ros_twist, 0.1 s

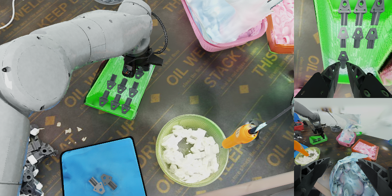R 257 -508 298, 71 40 -58, 51 -86 3, 79. L 506 -40 36, 8 -7 -99, 43 90 -3, 15. Camera 92 -20 824, 37 -3 -93, -9 -100 0

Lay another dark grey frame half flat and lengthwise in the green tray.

right_twist: {linear: {x: 0.000, y: 0.000, z: 0.000}, angular: {x: 0.00, y: 0.00, z: 0.00}}
right_gripper: {position: 0.079}
left_twist: {linear: {x: 0.005, y: -0.003, z: -0.026}, angular: {x: 0.03, y: -0.03, z: -0.04}}
left_gripper: {position: 0.000}
